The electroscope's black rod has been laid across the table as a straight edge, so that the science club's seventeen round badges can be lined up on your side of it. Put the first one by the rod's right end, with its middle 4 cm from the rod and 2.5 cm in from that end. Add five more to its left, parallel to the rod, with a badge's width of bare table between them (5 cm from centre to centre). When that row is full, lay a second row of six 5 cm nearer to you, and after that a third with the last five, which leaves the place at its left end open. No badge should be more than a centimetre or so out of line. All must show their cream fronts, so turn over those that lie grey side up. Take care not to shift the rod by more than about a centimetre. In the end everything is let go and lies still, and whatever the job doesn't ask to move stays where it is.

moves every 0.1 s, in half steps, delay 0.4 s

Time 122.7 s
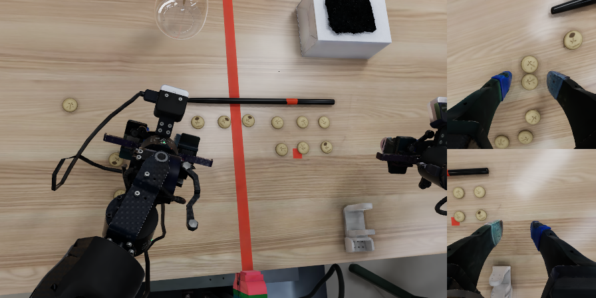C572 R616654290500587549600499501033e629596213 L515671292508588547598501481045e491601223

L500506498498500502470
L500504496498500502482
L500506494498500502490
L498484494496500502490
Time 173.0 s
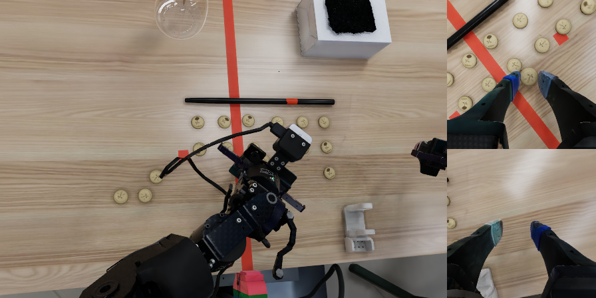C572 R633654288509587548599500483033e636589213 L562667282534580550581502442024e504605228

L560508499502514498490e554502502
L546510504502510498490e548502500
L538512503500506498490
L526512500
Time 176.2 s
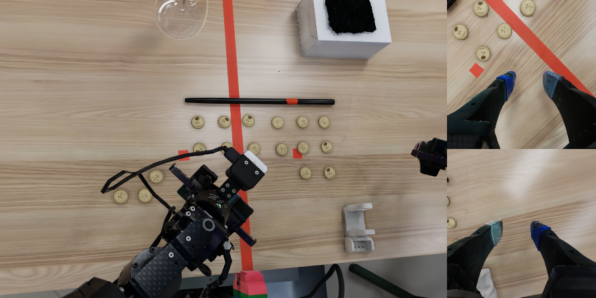C572 R633654288509587548598500483033e636589213 L540665269536584540575500434036e485599215

L425498482
L449500486
L457504488498498504500
L463506491
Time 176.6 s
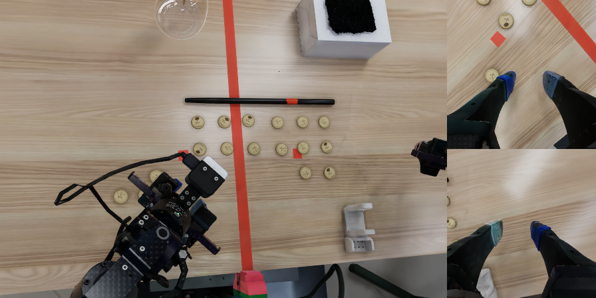C572 R633654288509587548598500483033e636589213 L525665265533586540577500436036e477592211

L460508493
L466510495498498502500
L472510496
L480508498
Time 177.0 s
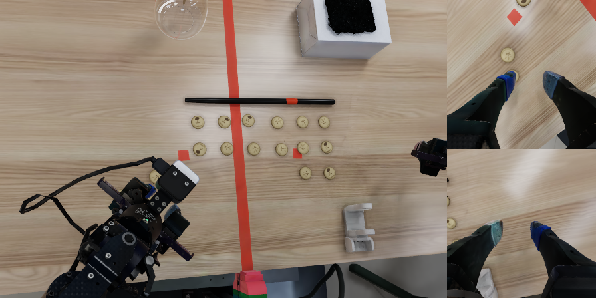C572 R633654288509587548598500483033e636589213 L515664263531587539578500437036e473587209

L486506499
L490508501500498500500
L492512501
L496512502
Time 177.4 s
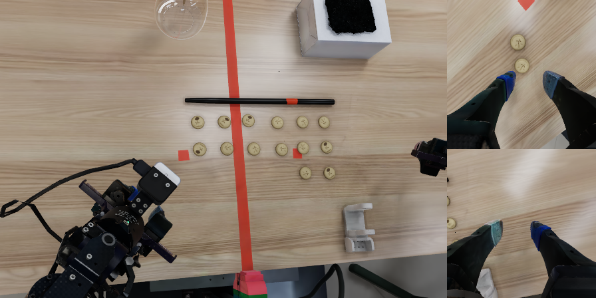C572 R633654288509587548598500483033e636589213 L510666262530587539578501438036e472585208

L504510504
L511510507
L510506505
L509502507
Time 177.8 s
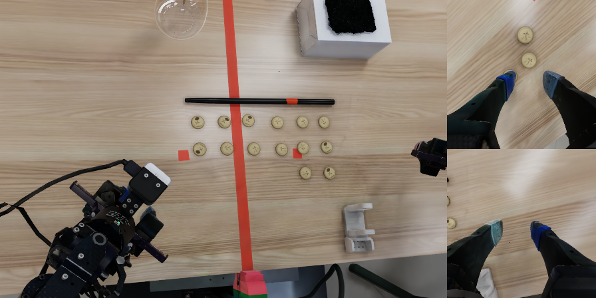C572 R633654288509587548598500483033e636589213 L506667262529588539579501439036e472585208

L508500505
L508500503
L506500502
L506500502
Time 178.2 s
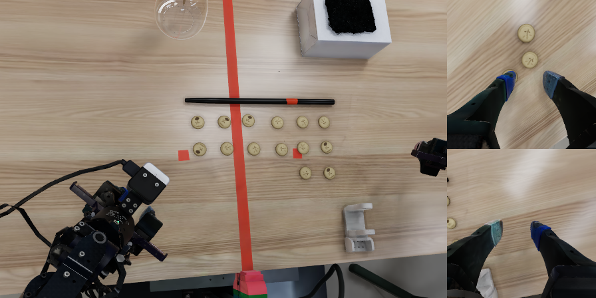C572 R633654288509587548598500483033e636589213 L507669262528588538579501439036e472586209

L506500502
L506500502
L506500502
L506500502
L504500502
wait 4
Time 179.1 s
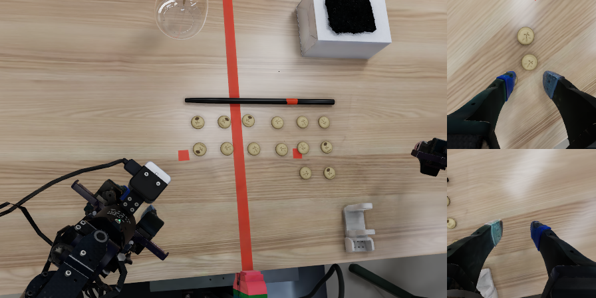C572 R633654288509587548598500483033e636589213 L507669263529587539579501439036e473587209

L506510502
L507520507
L511522511
L513520513
L509514511
L507510507
L504506502500500500477
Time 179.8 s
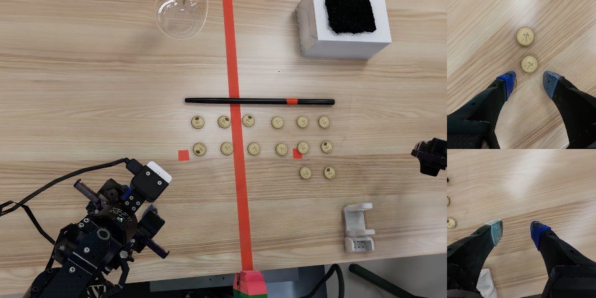C572 R633654288509587548598500483033e636589213 L508671264529588538579501439036e474588210

L500506498498500502477
L498506494496500502486
L496506494496500504490
L496484494498498504490
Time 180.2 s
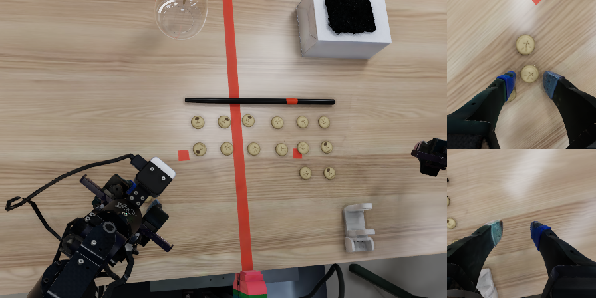C572 R633654288509587548598500483033e636589213 L510673266530587540579500439031e476591211

L497464492498498502490
L494468496
L484490497
L488500497
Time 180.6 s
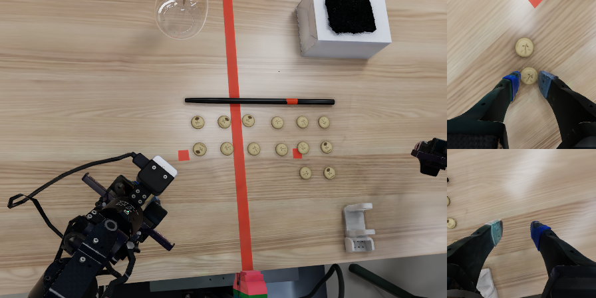C572 R633654288509587548598500483033e636589213 L510673266530587539579501438024e476591211

L492500497
L492500497
L492500497
L492500497
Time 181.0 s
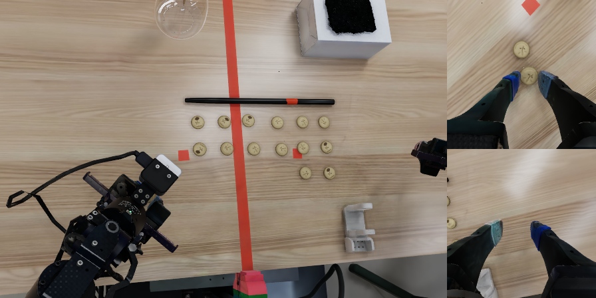C572 R633654288509587548598500483033e636589213 L511669266531587539578500438024e474589211

L492500497
L492500497
L492500499
L494500500
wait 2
L510496501
L524492504
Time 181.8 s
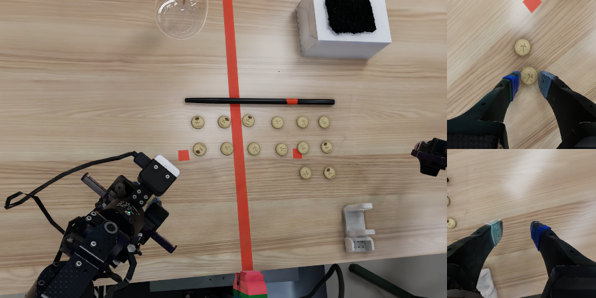C572 R633654288509587548598500483033e636589213 L510669266530587539579500438024e474588210

L548490508500504498490
L561492511
L577490518
L583492517502506496490
L589490517502506496490
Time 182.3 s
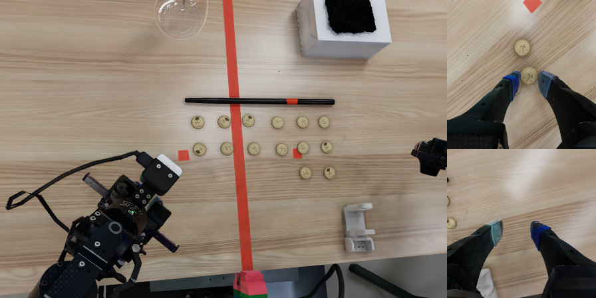C572 R633654288509587548598500483033e636589213 L511669265528588538579501439024e474589211

L587492517502506496490
L589492517502506496490
L585494517502504496490
L585494519502504496490
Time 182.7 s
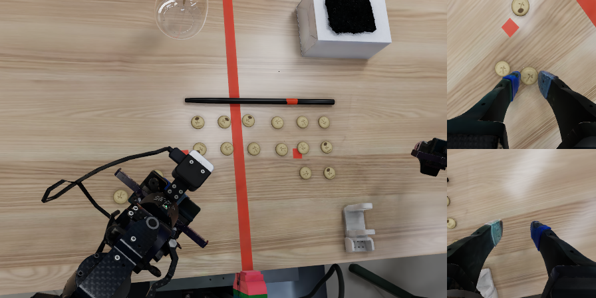C572 R633654288509587548598500483033e636589213 L523668267528588537578501438024e479594213

L583496517502506498490
L585494517502506498490
L585494517502504496490
L585496517502504496490
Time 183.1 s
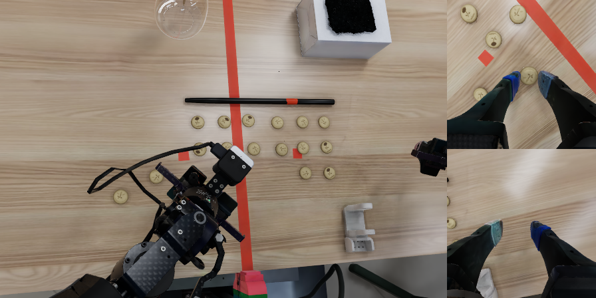C572 R633654288509587548598500483033e636589213 L537667270529588537577501436024e486599217

L585498517502506498490
L581502517502506498490
L577504518
L565508519
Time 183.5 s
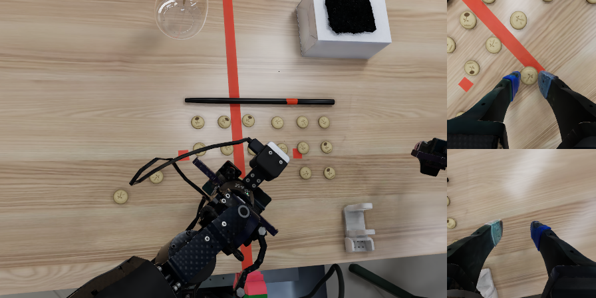C572 R633654288509587548598500483033e636589213 L551668272530588537576501435024e495604222

L561510519
L547512516502504498490
L537512513
L525510512
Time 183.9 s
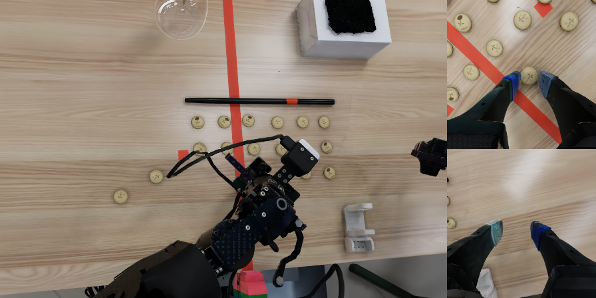C572 R633654288509587548598500483033e636589213 L563670275531588536575501434024e505606226

L519506510
L514500505
L508500501
L506500500
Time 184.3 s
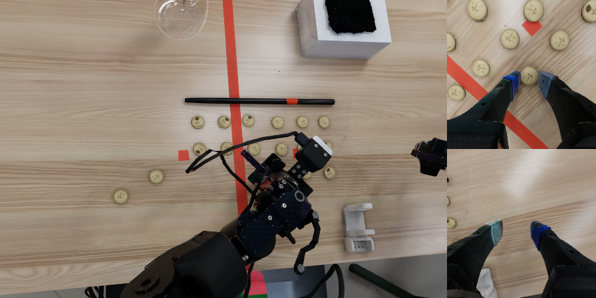C572 R633654288509587548598500483033e636589213 L569673277531588536575501433024e513607229

L506500500
L504500500500502500514
L504500500500502500510
L504490498500502500507
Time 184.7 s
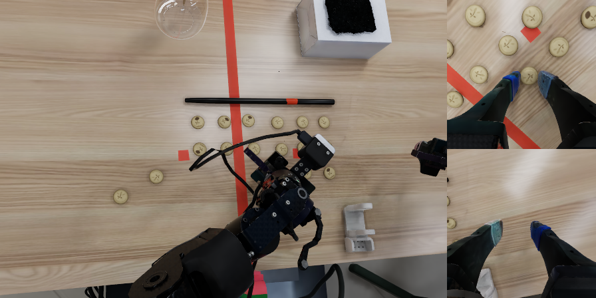C572 R633654288509587548598500483033e636589213 L571674278532588537575501433024e515607229

L502480498
L492474499500498498500
L476478500500494500500
L456484494500490502500
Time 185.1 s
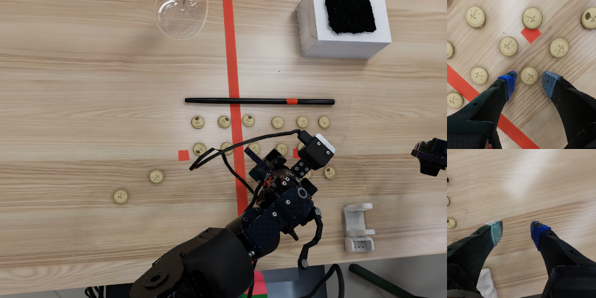C572 R633654288509587548598500483033e636589213 L571673278532588536574501433033e514606230

L445488490498486502500
L433494487496484502505
L427496486496482502505
L425496484498480504505
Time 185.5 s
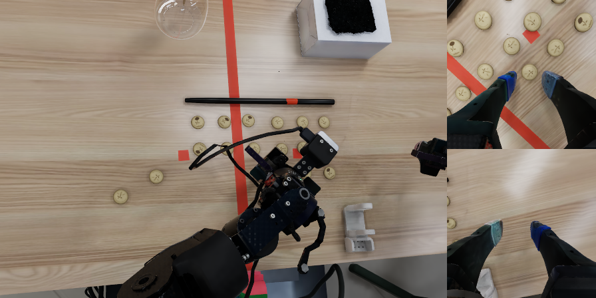C572 R633654288509587548598500483033e636589213 L569669278531587537576501434033e511606229

L425498482498482504500
L429498482496482502500
L425498484496480502500
L427498484496482504500
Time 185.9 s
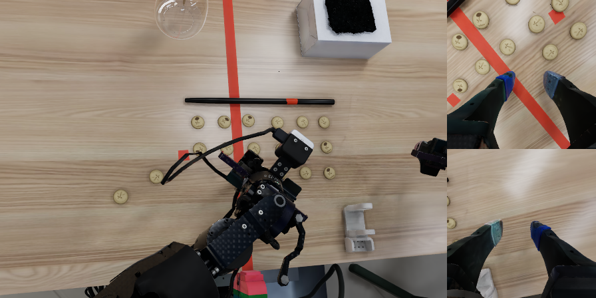C572 R633654288509587548598500483033e636589213 L557667276526588539583500444038e502606224

L427498484496482504500
L427498484498482502506
L427498484498482502506
L425498482496482504505
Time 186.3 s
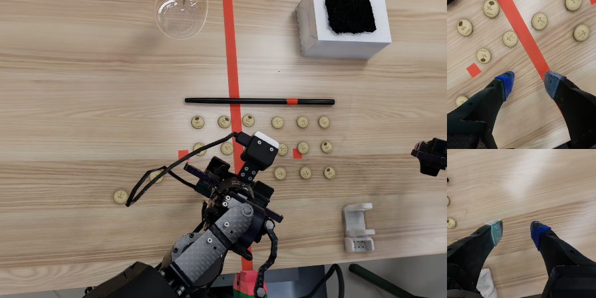C572 R633654288509587548598500483033e636589213 L544665274521589540589500455039e494604218

L429498484498482504500
L455498490500488502500
L463504491498490502500
L464504495498490500500
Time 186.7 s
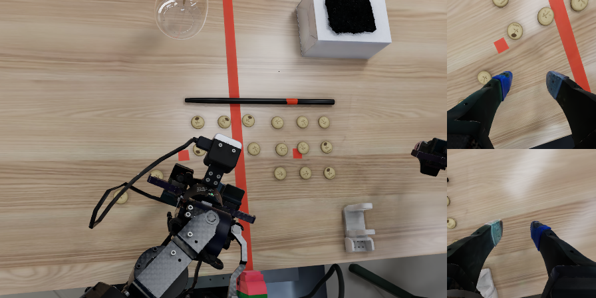C572 R633654288509587548598500483033e636589213 L531665271515590540594500467044e488601213

L464504499500490502500
L470506500500492502500
L476510500
L478510500498494500500
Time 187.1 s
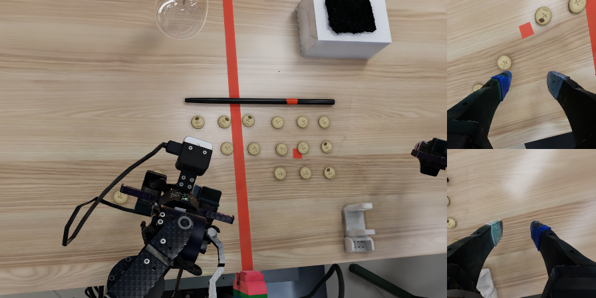C572 R633654288509587548598500483033e636589213 L522665269510591540597500476046e484598210

L486506501
L490508503
L492510505
L492510505500498502500
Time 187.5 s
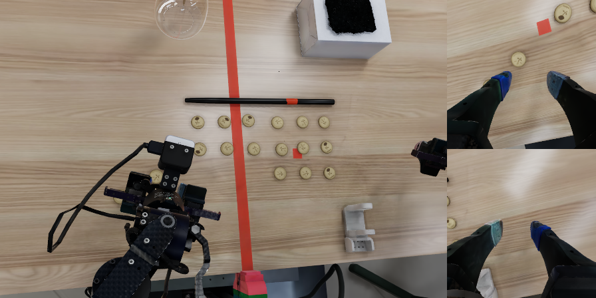C572 R633654288509587548598500483033e636589213 L516666269507591540598501481046e482597209

L499508508e512510499
L503510510
L507506507
L508504501
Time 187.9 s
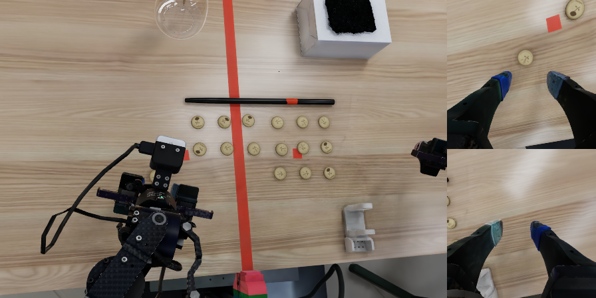C572 R633654288509587548598500483033e636589213 L514668269506592539598501482046e482597209

L506500502
L506500502
L506500502
L506500502
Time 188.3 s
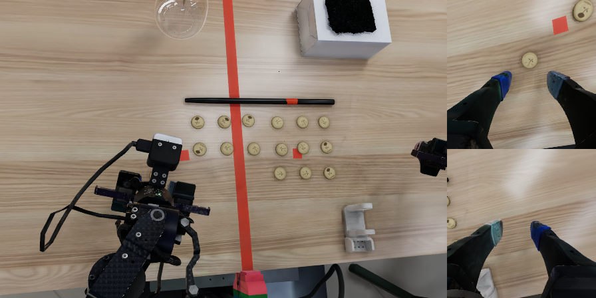C572 R633654288509587548598500483033e636589213 L513669270505592539599502483046e484598209

L504500502
hold
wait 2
L500510506
L501518512
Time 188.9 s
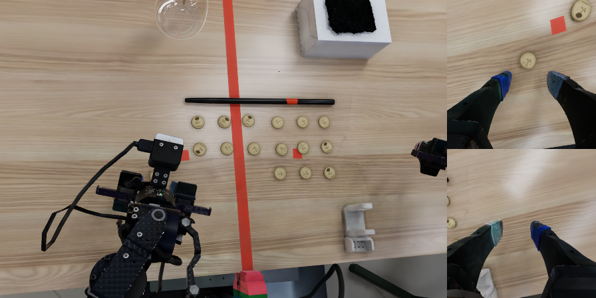C572 R633654288509587548598500483033e636589213 L514669270506592539599501483046e484599209

L501522514
L505518516
L505514512500500500495
L505510508500500498495
L504508504500500500468
L500506498498500500471
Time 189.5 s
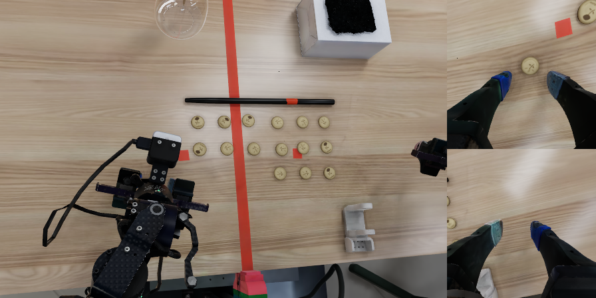C572 R633654288509587548598500483033e636589213 L513673272506592540599501483046e486600210

L496506494498500502482
L495506492498500502490
L495484494498500502490
L495462492498500502490
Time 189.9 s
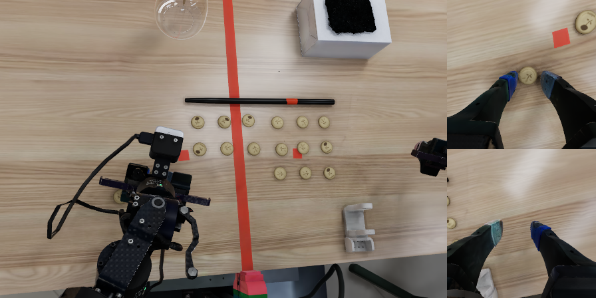C572 R633654288509587548598500483033e636589213 L514673275507591541599500483027e487601212

L496468496
L492488495
L493502493
L492502495
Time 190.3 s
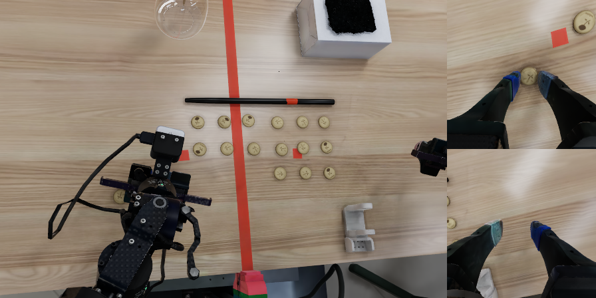C572 R633654288509587548598500483033e636589213 L515672274507591541599500483023e487601211

L494502496
L494500496
L494500496
L494502496
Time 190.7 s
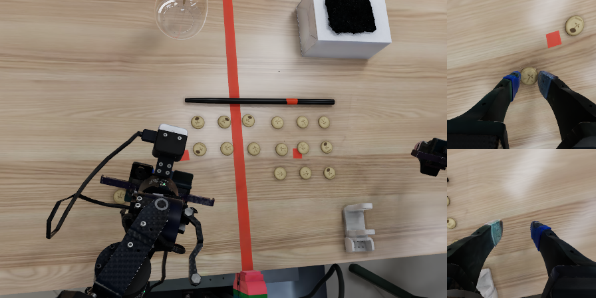C572 R633654288509587548598500483033e636589213 L515669274507591541598501482023e485600211

L494502496
L494502496
L494500496
L494500496
L494502496
L496500498
L496500498
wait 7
L512498499498502500490
